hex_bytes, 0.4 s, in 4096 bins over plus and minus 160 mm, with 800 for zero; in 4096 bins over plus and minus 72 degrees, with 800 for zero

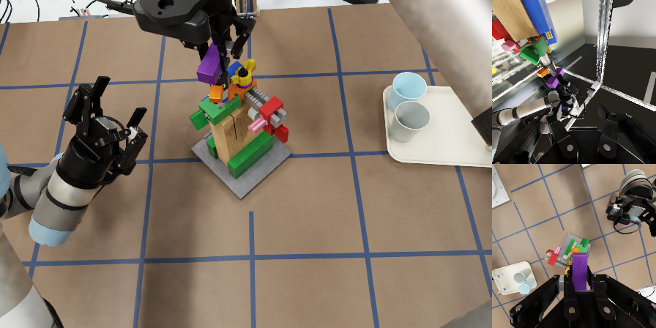R -67 452 385, 2 100 -3, -94 3 34, 29. L -212 469 339, 59 -61 54, -76 -17 63, 76. Camera 809, -4 91 41, 100 4 0

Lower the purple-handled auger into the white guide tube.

7FE7FC8237FE806C8AFFF800800800800800800223
